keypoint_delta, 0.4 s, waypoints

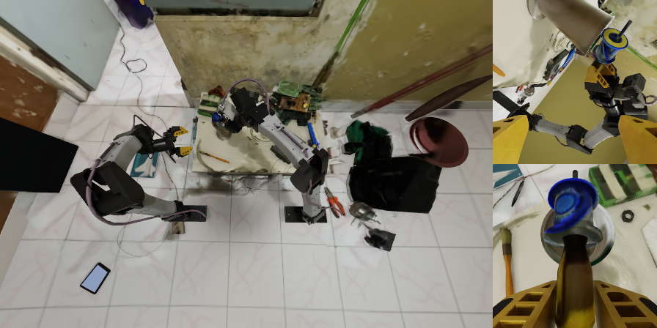R -81 589 360, -56 77 30, 50 2 86, 26. L -273 588 273, 91 26 33, 0 -79 61, 74. Camera 943, 0 97 26, 100 0 0

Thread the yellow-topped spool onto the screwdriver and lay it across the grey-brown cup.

R497514501518503525491501479 L500500500500496503500503498
